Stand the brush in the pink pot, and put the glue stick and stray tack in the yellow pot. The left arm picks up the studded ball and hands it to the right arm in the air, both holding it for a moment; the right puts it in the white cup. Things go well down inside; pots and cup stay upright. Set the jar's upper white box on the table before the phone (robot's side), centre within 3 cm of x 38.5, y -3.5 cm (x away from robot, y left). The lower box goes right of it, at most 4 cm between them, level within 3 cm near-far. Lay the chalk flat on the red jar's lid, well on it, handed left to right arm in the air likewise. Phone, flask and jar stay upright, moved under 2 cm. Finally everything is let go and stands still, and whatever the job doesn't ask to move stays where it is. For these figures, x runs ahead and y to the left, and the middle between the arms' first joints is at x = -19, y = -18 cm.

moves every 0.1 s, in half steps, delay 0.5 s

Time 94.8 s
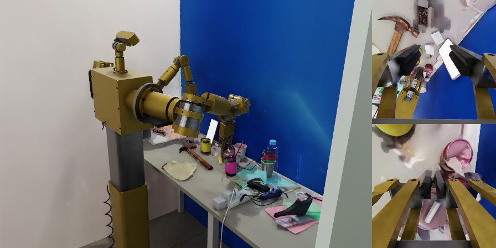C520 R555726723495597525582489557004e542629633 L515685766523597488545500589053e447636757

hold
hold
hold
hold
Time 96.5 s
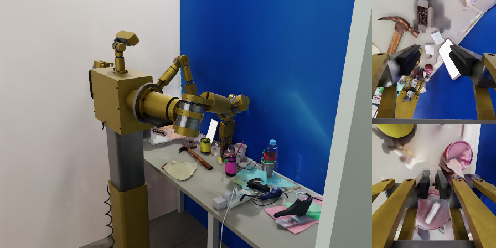C520 R555726723495597525582489557014e543628633 L515685766523597488545500589053e447636757

R508496499
hold
hold
hold
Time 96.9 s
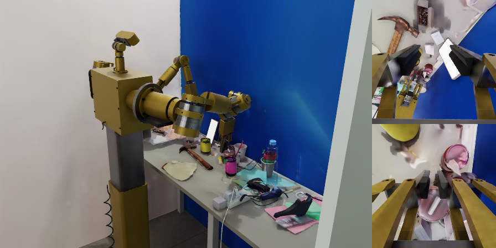C520 R554720721495597525582490557014e544627632 L515685766523597488545500589053e447636757

hold
hold
hold
hold
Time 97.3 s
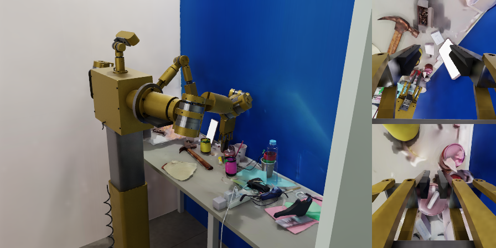C520 R555718721495597525582490557014e546627631 L515685766523597488545500589053e447636757

hold
R497514500
R494526501
R494528501
R497526500
R498512499
R500502500
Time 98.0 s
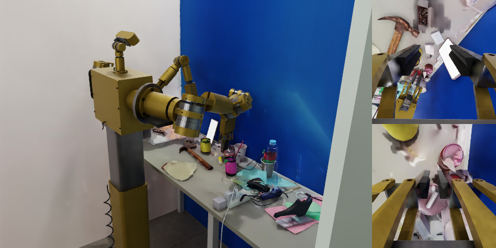C520 R556718721496597525582489557014e546628631 L515685766523597488545500589053e447636757

R503500500
R503500500
hold
hold
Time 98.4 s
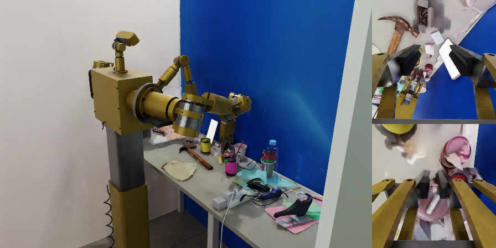C520 R556724720496597524582490556014e545629631 L515685766523597488545500589053e447636757

hold
hold
R502502501
R500502503
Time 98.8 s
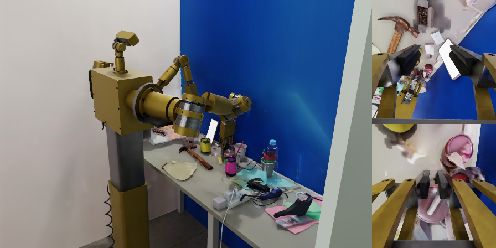C520 R556724720495597524582490557014e545629631 L515685766523597488545500589053e447636757

R499502504
R501502506
R499502504
R500502503
R500504500
R500504500
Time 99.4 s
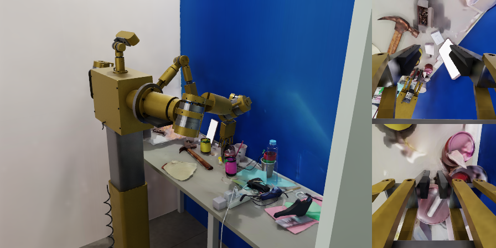C520 R556725720495597524582490556014e544629632 L515685766523597488545500589053e447636757

R500506500
R499504502
R500504500
R500504500
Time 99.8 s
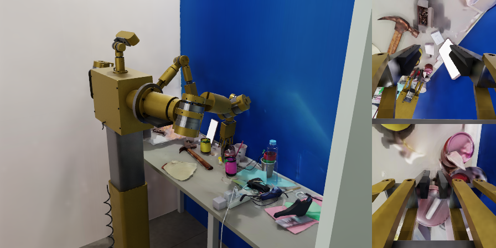C520 R556725721495597524582490557014e543628633 L515685766523597488545500589053e447636757

R500506500
R500504500
R500500500
hold
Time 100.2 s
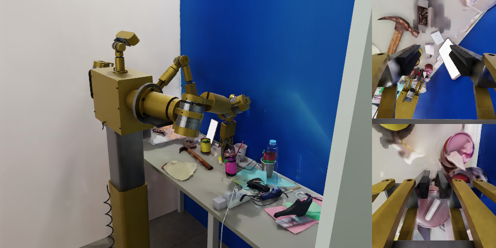C520 R556726721495597524582490556014e543628633 L515685766523597488545500589053e447636757

hold
hold
hold
R502500501
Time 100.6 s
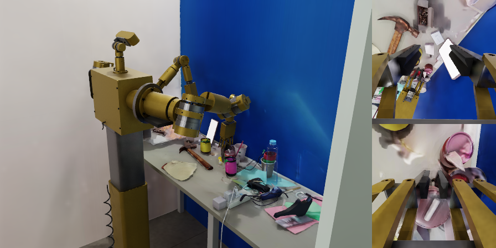C520 R556726721495597524582490556015e543627633 L515685766523597488545500589053e447636757

R502498501
R502498501500500500485
R500500500500500500484
R500500500500500500493
R502500501500500500495
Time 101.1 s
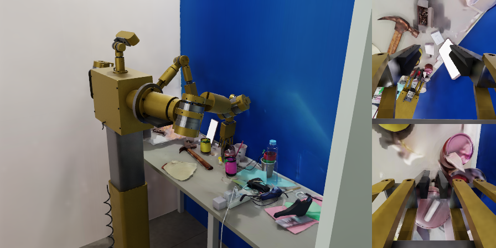C520 R556726722495597524582490556015e543627633 L515685766523597488545500589053e447636757

R500500500500500500495
R500498500500500500495
hold
hold
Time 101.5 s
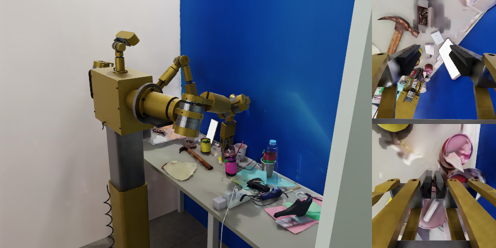C520 R556726722495597525582490556006e543627633 L515685766523597488545500589053e447636757

hold
hold
R497476500
R496452502
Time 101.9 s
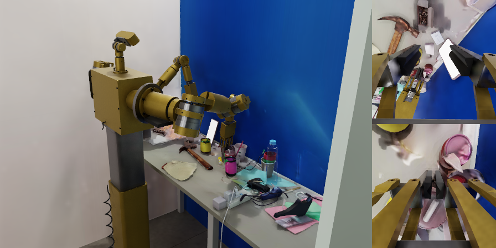C520 R556726722495597525582489557006e543627633 L515685766523597488545500589053e447636757

R488422509501504498495
R483398513502510501495
R470388520503524502495
R455386524502536504495
R439424529502542504495
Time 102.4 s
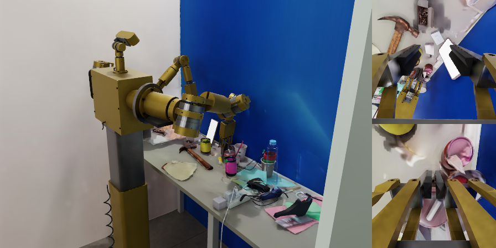C520 R555723722495597524582490557006e543626633 L515685766523597488545500589053e447636757

R427456535504552505495
R417494535504554508495
R413518533503554510495
R431528523502538507495
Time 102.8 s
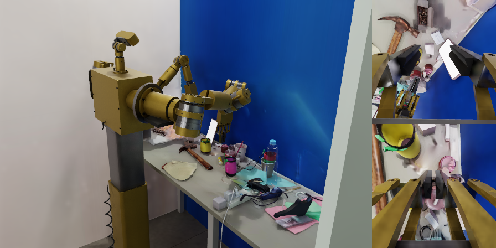C520 R550703724497597525590492543006e544621634 L515685766523597488545500589053e447636757

R448528516502524504495
R474520505500512503495
R490506500
hold
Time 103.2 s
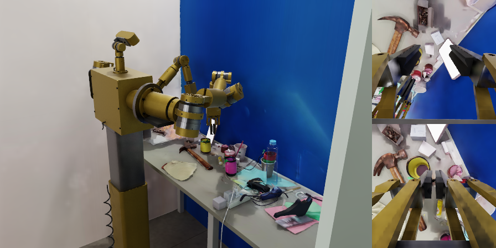C520 R536695730503596527600497501006e536618638 L515685766523597488545500589053e447636757

hold
hold
R503520502
R507538508
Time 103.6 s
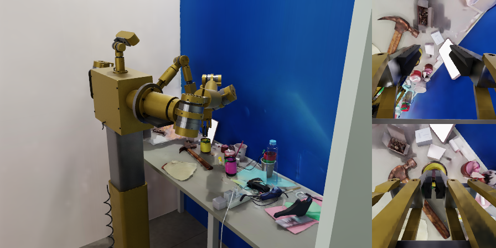C520 R527700733504596528599500485005e529621641 L515685766523597488545500589053e447636757

R502554507
R500560507
R496554505
R495546504
R496524502499500502514
R497506498499500502510
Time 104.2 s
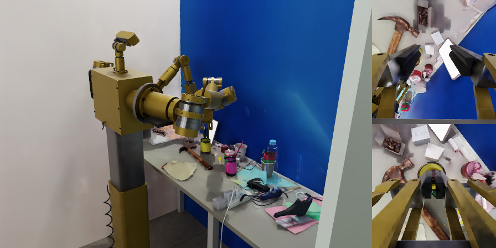C520 R529705734505596528599499485005e528622641 L515685766523597488545500589053e447636757

R499498502500500500507
hold
hold
hold
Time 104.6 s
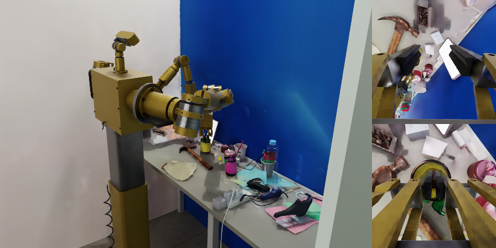C520 R528716736505596527599500485006e525623642 L515685766523597488545500589053e447636757

hold
hold
hold
hold
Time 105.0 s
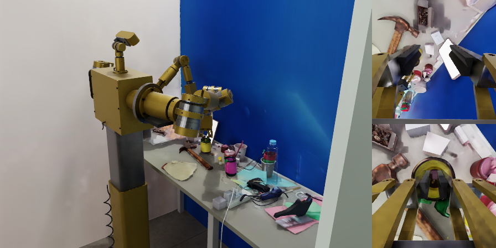C520 R528717735504596527599500485014e524623642 L515685766523597488545500589053e447636757

R499476494
R499452492
R501436496
R506432492
R513434480498498499500
R523438465496498499500
R548456436490494500510
